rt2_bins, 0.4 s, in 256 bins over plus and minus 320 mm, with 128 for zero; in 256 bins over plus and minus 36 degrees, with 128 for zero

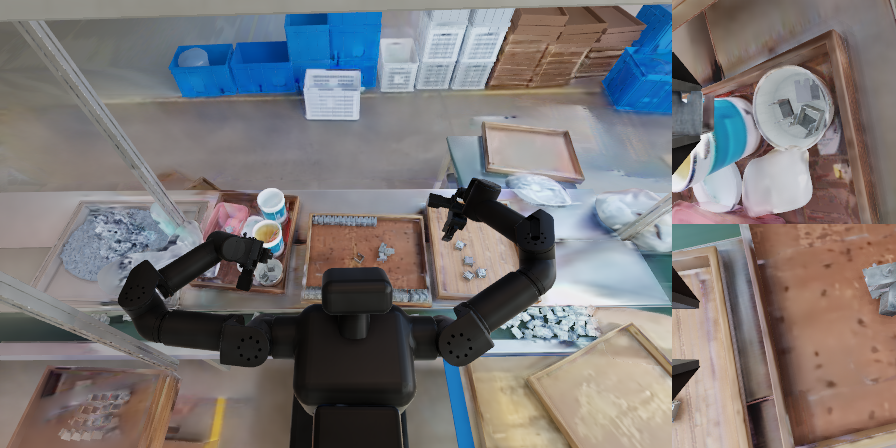R 463 -378 217, -11 16 -98, 96 -24 -15, 39. L 384 327 204, 47 1 -88, 23 96 13, 31. Camera -198 20 1274, 56 3 -83, 1 -100 -2

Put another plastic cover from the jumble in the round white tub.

0 128 128 128 128 128 128 164 128 128 121 125 131 125 207
